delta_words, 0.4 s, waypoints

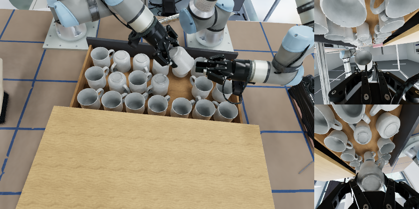R 114 560 517, 69 71 -14, 29 -10 95, 74. L 190 557 477, -97 15 18, -20 -12 -97, 26. Camera 795, 6 87 49, 100 -7 0

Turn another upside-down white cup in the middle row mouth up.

R left 5 up 11 away 1 tipaway 1 cw 3 tipright 15 close 40 L left 6 up 4 near 4 tipaway 6 tipleft 10 close 1
